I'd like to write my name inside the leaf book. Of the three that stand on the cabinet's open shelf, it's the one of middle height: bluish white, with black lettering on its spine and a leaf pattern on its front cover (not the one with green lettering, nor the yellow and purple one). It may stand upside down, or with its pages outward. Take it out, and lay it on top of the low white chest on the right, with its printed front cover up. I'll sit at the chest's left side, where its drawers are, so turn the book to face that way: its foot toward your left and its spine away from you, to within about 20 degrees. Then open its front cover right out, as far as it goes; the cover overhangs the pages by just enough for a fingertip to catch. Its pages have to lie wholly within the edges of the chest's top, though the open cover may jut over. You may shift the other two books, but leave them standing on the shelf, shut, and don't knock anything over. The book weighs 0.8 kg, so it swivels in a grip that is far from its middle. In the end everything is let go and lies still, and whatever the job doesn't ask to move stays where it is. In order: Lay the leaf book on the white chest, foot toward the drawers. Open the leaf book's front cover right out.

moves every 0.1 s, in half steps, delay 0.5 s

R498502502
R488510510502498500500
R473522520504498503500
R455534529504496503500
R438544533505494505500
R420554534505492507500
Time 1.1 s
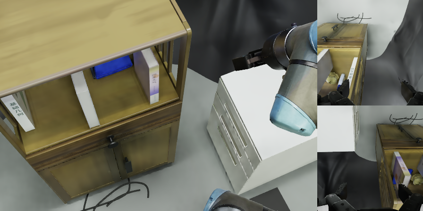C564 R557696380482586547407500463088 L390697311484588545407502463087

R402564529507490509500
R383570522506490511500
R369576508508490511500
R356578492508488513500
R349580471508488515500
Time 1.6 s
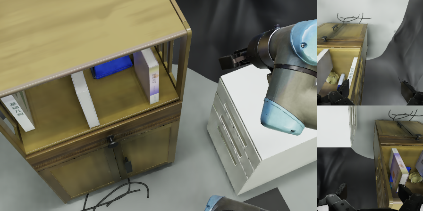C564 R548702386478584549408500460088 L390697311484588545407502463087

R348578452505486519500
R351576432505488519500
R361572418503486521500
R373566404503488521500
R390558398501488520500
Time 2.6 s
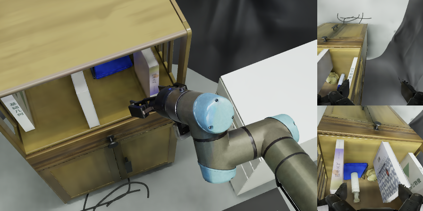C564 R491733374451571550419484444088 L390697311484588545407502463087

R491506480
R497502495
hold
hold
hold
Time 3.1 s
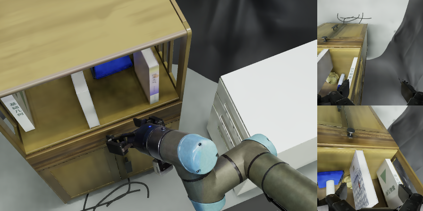C564 R474742352439565545426474438088 L390697311484588545407502463087

hold
R497502506502502498500
R491504519507504497500
R482506540513506496500
R469508558519510495500
R459514569525512494500
R448520573530516492500
R445528570531518495500
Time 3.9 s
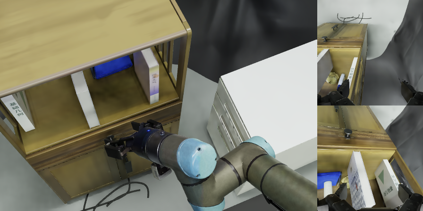C564 R473743351439564546426474438088 L390697311484588545407502463087

R440536560533522497500
R442546546534522501500
R447554526534522503500
R458562510530522505500
R471566493525522506500
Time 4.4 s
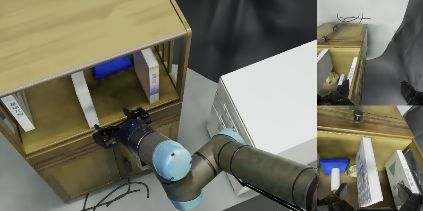C564 R465745365446557562420488441088 L390697311484588545407502463087

R484564483523520508500
R493558477519518509500
R499548478513514508500
R500532484507508505500
R501514492
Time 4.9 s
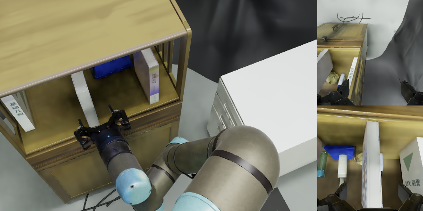C564 R453756372458538583411500455088 L390697311484588545407502463087

R500504498
hold
hold
hold
R496504510500500500492
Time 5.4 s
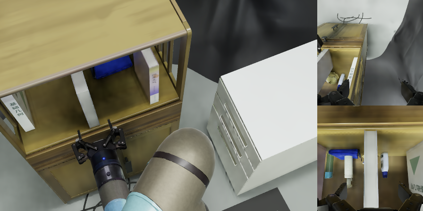C564 R452767368466526590406500465088 L390697311484588545407502463087

R493506519500500500492
R491508529500500500482
R491508529500500500490
R491508531500500500481
R489508529500500500490
R489508529500500500484
R489508529500500498493
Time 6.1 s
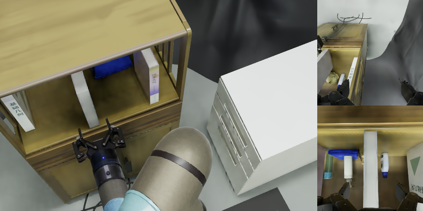C564 R452768370466526591406500465080 L390697311484588545407502463087

R489504529500500498494
R492502527
R492502525
R492502527
R490500527
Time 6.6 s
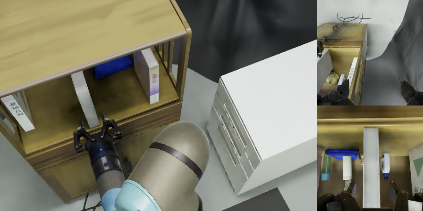C564 R449770376466526590406500465057 L390697311484588545407502463087

R490500525
R494500515
R496502516
R496502516
R495502519
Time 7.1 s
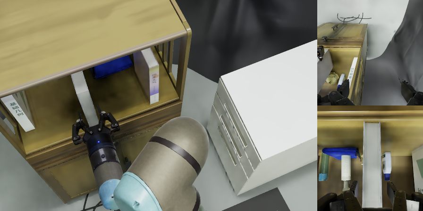C564 R447770382466526591406500465054 L390697311484588545407502463087

R494500515
R496500516
R496500514
R496502514
R497502508
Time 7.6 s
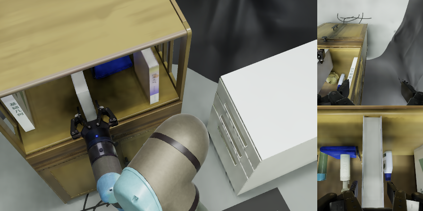C564 R446770386466526591406500465054 L390697311484588545407502463087

R497502508
R499502508
R498500510
R499500508
R497500508
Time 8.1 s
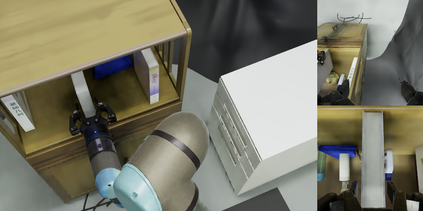C564 R445770389466526591406500465054 L390697311484588545407502463087

R497500508
R497502508
R499502506
R499500506500500500487
R499500506500500500487
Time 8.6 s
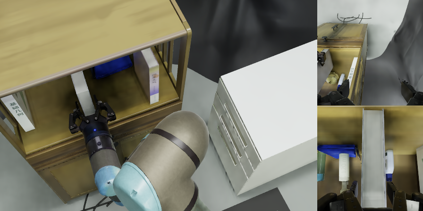C564 R444770391466526591406500465054 L390697311484588545407502463087

R499500506500500500487
R499502506
R499502506
R497502506
R497500506
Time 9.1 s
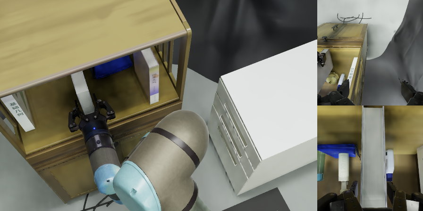C564 R444770392466526591406500465048 L390697311484588545407502463087

R499500504500502500460
R502500500500502500460
R502500498500500500460
R500502498500500500461
R500500500500500500461
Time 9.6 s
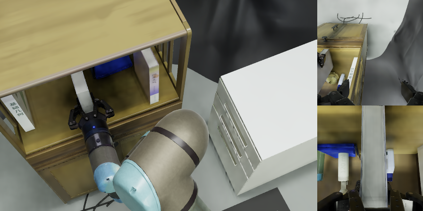C564 R443770393466526591406500465041 L390697311484588545407502463087

R500500500498500500461
hold
hold
hold
hold
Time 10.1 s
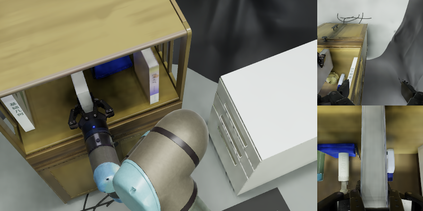C564 R443770393466526591406500465039 L390697311484588545407502463087

R503492492494500497490
R506484485486500496490
R511470471471500489490
R512460463463500488490
R515456454458500485490
R515460454460500486490
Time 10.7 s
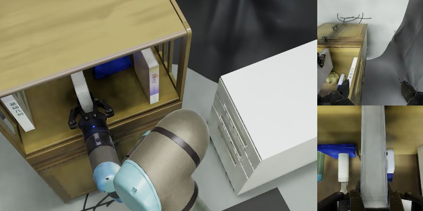C564 R443770393466526590406500465039 L390697311484588545407502463087

R514470460463500488490
R511476465469500489490
R511482471473500492490
R505484481483500493490
R507488481483500495490
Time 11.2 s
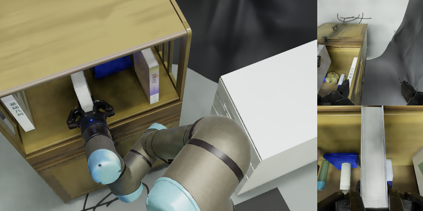C564 R446764386470551581406500465038 L390697311484588545407502463087

R508488477479500493490
R511486469473500492490
R507488479481500495490
R507488479486500496490
R508488477486500496490
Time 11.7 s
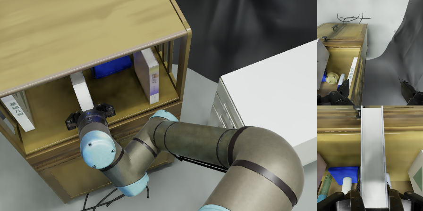C564 R449760379475569568406501465037 L390697311484588545407502463087

R511484471483500493490
R509484471483500495490
R507484479488500496490
R515462456481500495490
R525438431473500492490
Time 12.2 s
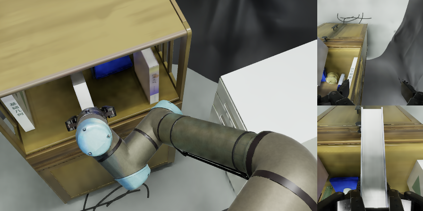C564 R451759373479580556406500465037 L390697311484588545407502463087

R533414406469500491490
R533412406473500490490
R532408408481500493490
R532406410488500496490
R526422425
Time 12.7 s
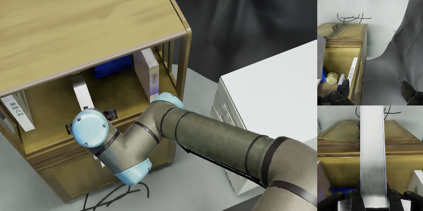C564 R454755366484588544406501465036 L390697311484588545407502463087

R519438440498500500490
R509468471
R504484486
R500496500
R500496500
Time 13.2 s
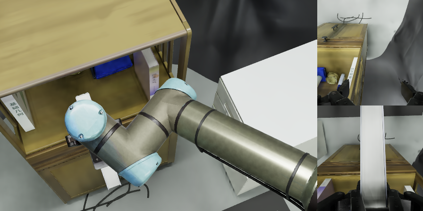C564 R461736345490595528406501465036 L390697311484588545407502463087

hold
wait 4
R502500502
R511502508498498498490
R524504516499496496490
R539510522499492494490
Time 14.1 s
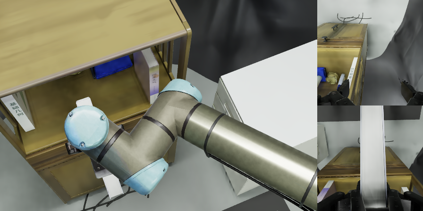C564 R463730339490596528406500465036 L390697311484588545407502463087

R550514528501488492490
R562516534500484490490
R573518538500482488490
R585520539498482486490
R593526539498480484490
R599526538497478483490
R604530532495474483490
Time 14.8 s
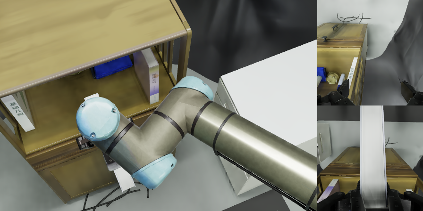C564 R470731344492596527408504460036 L390697311484588545407502463087

R609532527494474485490
R612536521492472485490
R613538515492472485490
R612538511490470484490
R611542503490470484490
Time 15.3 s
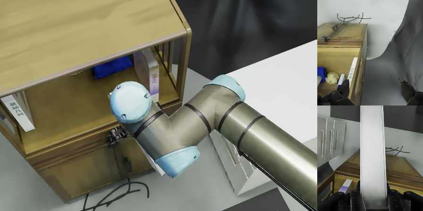C564 R488735352498597526416512448036 L390697311484588545407502463087

R608544496488470486490
R603546490488470486490
R597544485488472488490
R592544480487472490490
R587544477487472492490
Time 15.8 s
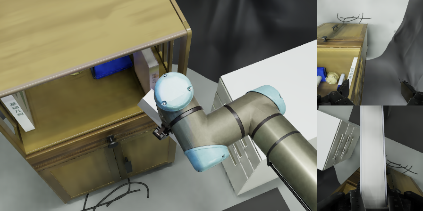C564 R515743357505598520433519428036 L390697311484588545407502463087

R577546473487472494490
R569544472489474494490
R561542471488476496490
R555540472490478496490
R547536473490480496490
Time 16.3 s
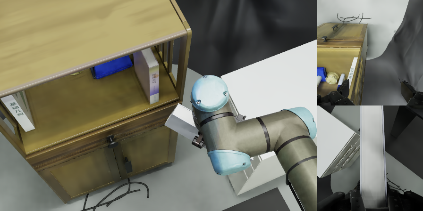C564 R537753355511598514453517414036 L390697311484588545407502463087

R538534474490484496490
R532528479492486499490
R523524481494488499490
R516518486496490499490
R510512489496494499490
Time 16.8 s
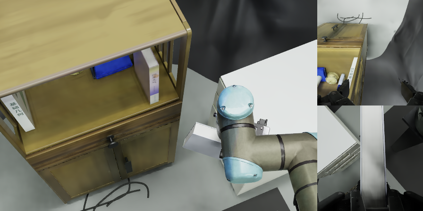C564 R551761350512599508469512406036 L390697311484588545407502463087

R505506495
R501504496
R498504498
hold
hold
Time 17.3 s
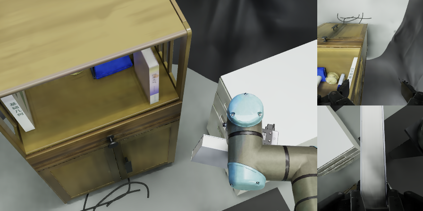C564 R558767345513599505480507402036 L390697311484588545407502463087

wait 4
R501500504
R502502516502500502490
R503504535503498505490
R506508556507496507490
R509512572509494507490
R515516587511492508490
R521520600511492510490
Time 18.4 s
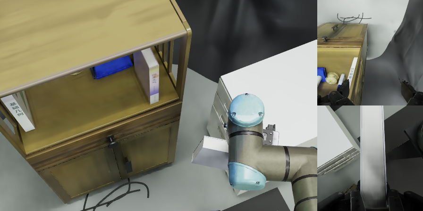C564 R558767345513599504481506402036 L390697311484588545407502463087

R529524612515490510490
R538528619517488509490
R548532623519486507490
R558538624521486507490
R568540624523486506490
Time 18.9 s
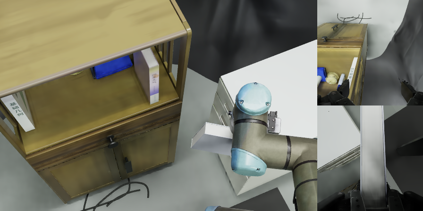C564 R560770359507599510485511402036 L390697311484588545407502463087

R577544619526486502490
R584546612526486500490
R589548603527484498490
R593550591527484496490
R595550579526484492490
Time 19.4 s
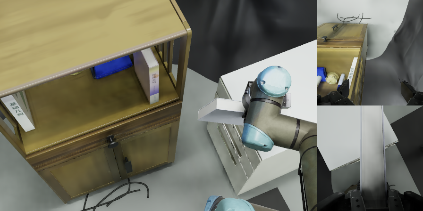C564 R570777386499597524493524403036 L390697311484588545407502463087

R595550567526486492490
R591548554526486490490
R586546544524488490490
R580542533522488487490
R571540523518490487490
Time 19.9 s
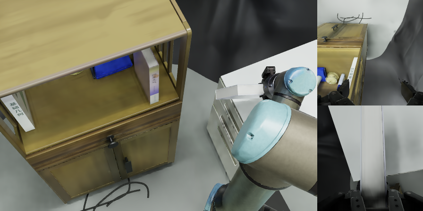C564 R589788410496590543505544410036 L390697311484588545407502463087

R562534516518490487490
R553528510514492488490
R543522507512494490490
R532516503509496493490
R518510503507498495490
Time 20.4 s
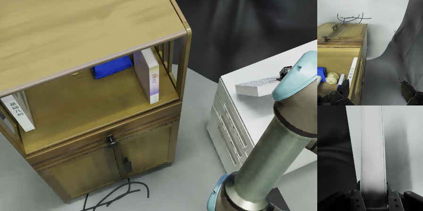C564 R608799420498581559518558421036 L390697311484588545407502463087

R508502501
hold
hold
hold
hold
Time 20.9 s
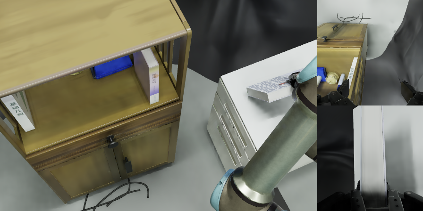C564 R618805422501575566526564428036 L390697311484588545407502463087

R502500500
R500502500
R500504500
R500508500
R500508500
R500508500
R502506500
R502506500
R502506500
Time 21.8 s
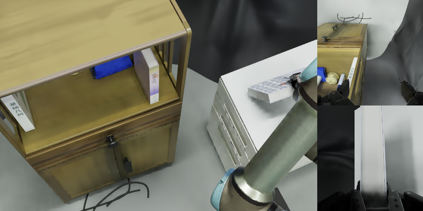C564 R619805422502574567527564429036 L390697311484588545407502463087

R502506500
R502506500
R502506500
R500506500
R500506500
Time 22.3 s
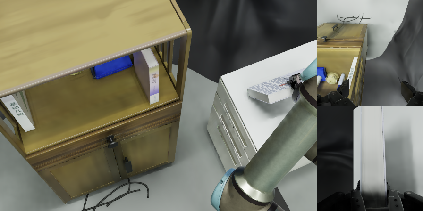C564 R619807422501574567527564428036 L390697311484588545407502463087

R502506500
R502506500
R502508500
R500506500
R500508500
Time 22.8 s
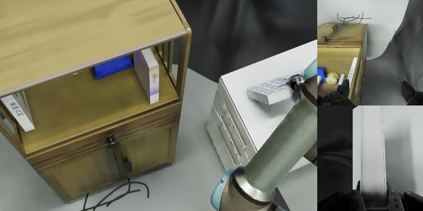C564 R619808422501574567527564428036 L390697311484588545407502463087

R502506500
R502508500
R502506500
R500506500
R500506500
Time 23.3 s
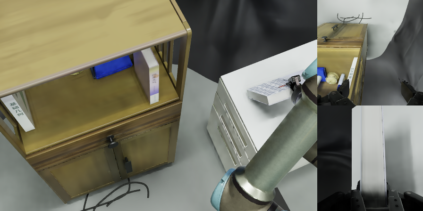C564 R619809422501574567527564428036 L390697311484588545407502463087

R502506500
R502508500
R502506500
R500508500
R500508500
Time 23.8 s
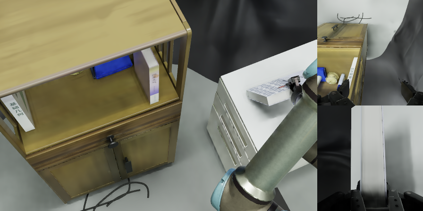C564 R619810422501574567527564428036 L390697311484588545407502463087

R500508500
R500508498
R498510498
R498510498
R500500500
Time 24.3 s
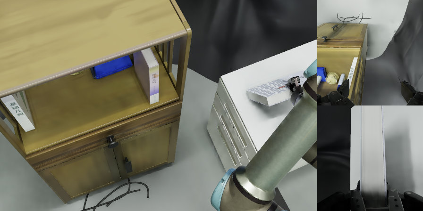C564 R619811422502574567527564429036 L390697311484588545407502463087

R500500500500500500490
hold
hold
R500502498500500500540
R501502496500500500540
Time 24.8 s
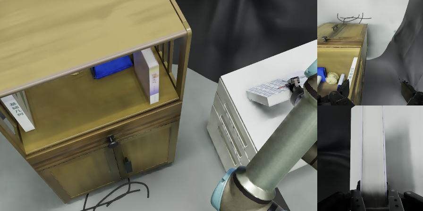C564 R619812422502574568528565429037 L390697311484588545407502463087

R501504496500500500540
R501506494500500500540
R504514490500500502531
R506522485502500502519
R507530481504500503506
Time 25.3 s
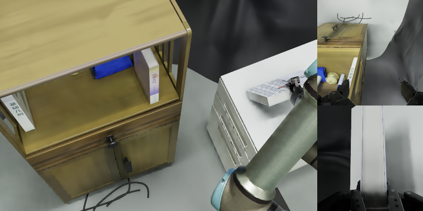C564 R619812422502573568528565429036 L390697311484588545407502463087

R507530481
R504520488
R504520488502500500500
R506522485504500501500
R507528479504500503500
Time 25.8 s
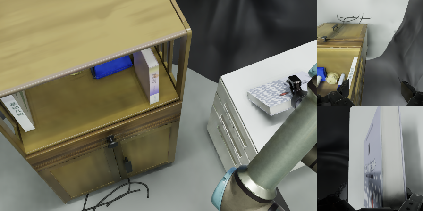C564 R620814420501573569528566430088 L390697311484588545407502463087

R507528479504500503500
R506524485
R507524483504500501500
R507524483
R507528479504502503500
